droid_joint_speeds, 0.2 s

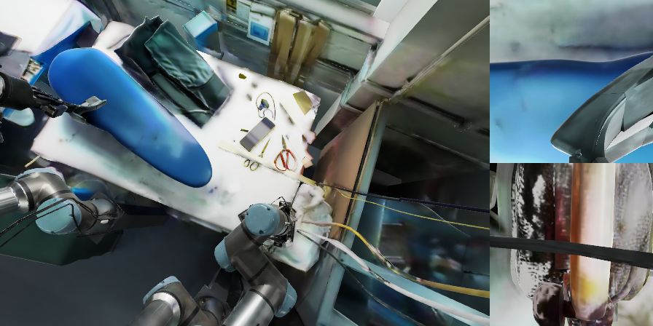R joints 81 -94 127 -137 -108 51, 459 -324 150, 17 -34 -93, 88 47 0, 88. L joints 85 -126 112 -92 -89 -4, 308 416 380, 29 0 -96, 0 100 0, 9. Camera 385 -192 984, 18 15 -97, 62 -79 0

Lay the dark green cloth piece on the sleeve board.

[0.00, 0.00, 0.00, 0.00, 0.00, 0.00, 0.00, -0.22, -0.06, 0.07, 0.07, 0.05, -0.22, 1.00]
